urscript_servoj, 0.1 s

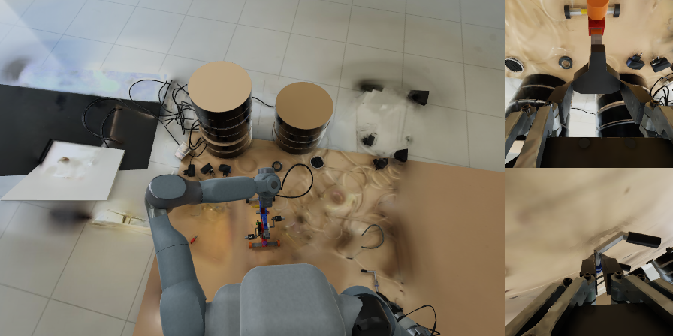R joints -101 49 18 32 -104 -25 62, 30 -542 20, 73 24 -64, 7 91 42, 9. L joints -25 -73 84 -92 31 -1 64, 530 -11 300, 41 1 -91, -1 100 0, 55. Camera 66 52 1517, 40 -2 -92, -5 -100 0
servoj([-1.7553, 0.8473, 0.3194, 0.5646, -1.8069, -0.4427, 1.0793]) # right
rq_move(233) # right
servoj([-0.4421, -1.2774, 1.4601, -1.5974, 0.5328, -0.0202, 1.1132]) # left
rq_move(116) # left

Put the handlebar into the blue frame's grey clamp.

servoj([-1.9560, 0.7685, 0.3782, 0.8080, -1.7561, -0.4370, 0.9864]) # right
rq_move(255) # right
rq_move(218) # left
